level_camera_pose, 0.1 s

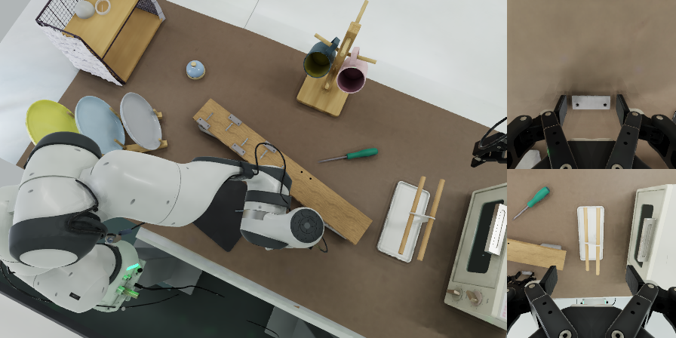R 490 598 148, 2 100 -7, 91 -5 -41, 88. L 111 969 42, 0 100 0, -84 0 54, 63. Camera 979, 0 97 25, 100 0 0
R623650287502600493591495459088 L528742261500600500416500554063

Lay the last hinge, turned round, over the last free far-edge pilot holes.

L528741261500600500416500554020
